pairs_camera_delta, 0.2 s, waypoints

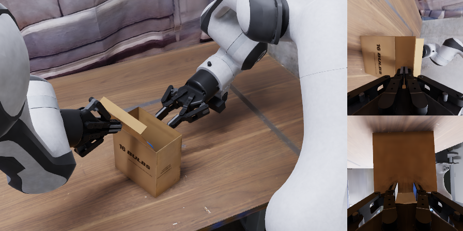R -15 8 1054, -68 63 -38, 71 42 -57, 34. L -129 23 917, 63 -1 78, 32 -91 -28, 2. Camera 806, 0 -78 -63

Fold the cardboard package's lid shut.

R: position x=-7 y=+6 z=+4 rotation rx=+1.1 ry=-1.9 rz=+0.0 grip=-1 | L: position x=+28 y=-32 z=+12 rotation rx=-7.6 ry=-6.5 rz=+6.4 grip=-2
